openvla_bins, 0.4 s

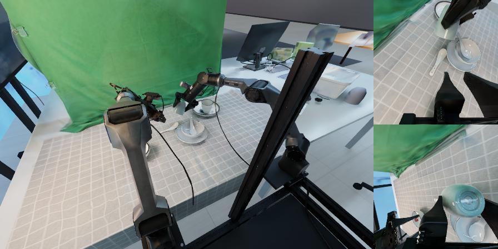R -37 -99 882, -57 58 58, 81 30 50, 69. L -131 -28 772, 46 36 81, 80 22 -56, 38. Camera 602, 0 -77 -64

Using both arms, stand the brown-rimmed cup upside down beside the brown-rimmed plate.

129 139 155 197 128 63 115 129 130 128 126 130 131 97
